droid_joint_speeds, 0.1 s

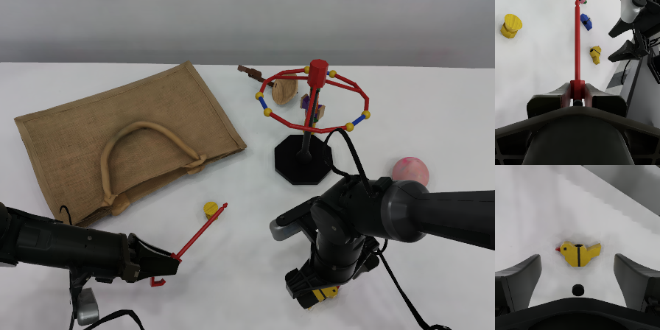R joints 37 110 -52 1 44 11, 194 -104 68, -9 -5 -99, -51 86 0, 80. L joints 4 109 -26 -81 55 -66, 206 141 107, 5 -83 -56, -56 -48 67, 17. Camera 4 1 698, 54 4 -84, 3 -100 -2

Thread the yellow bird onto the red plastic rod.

[-0.01, 0.11, 0.06, 0.00, -0.20, -0.02, 0.18, 0.00, 0.00, 0.00, 0.00, 0.00, 0.00, 1.00]
